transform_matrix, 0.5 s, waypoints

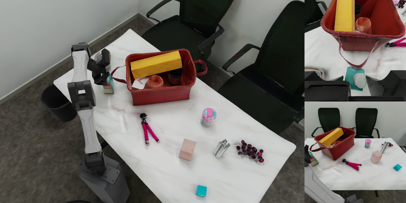R 415 198 108, 36 -53 -77, -81 -58 2, 74. Camera -206 -383 1181, 48 23 -85, 43 -90 0
matrix: 0.461 -0.813 0.357 0.415 -0.617 -0.582 -0.530 0.198 0.638 0.024 -0.769 0.108; gripper: 0.074

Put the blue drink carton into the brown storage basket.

matrix: 0.442 -0.829 0.343 0.418 -0.631 -0.560 -0.538 0.190 0.637 0.021 -0.770 0.103
